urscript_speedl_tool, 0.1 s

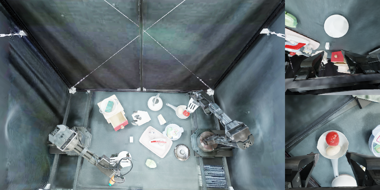R 345 1097 447, 1 100 -2, -56 -1 -83, 55. L -125 1137 134, 15 85 51, -98 17 -1, 60. Camera 1246, 0 89 45, 100 0 0

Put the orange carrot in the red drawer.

speedl(in_tool([0.000, 0.000, 0.000, 0.00, 0.00, 0.00]), a=5) # right
rq_move(23) # right
speedl(in_tool([0.359, 0.077, -0.145, 0.31, 0.26, 1.22]), a=5) # left
rq_move(1) # left
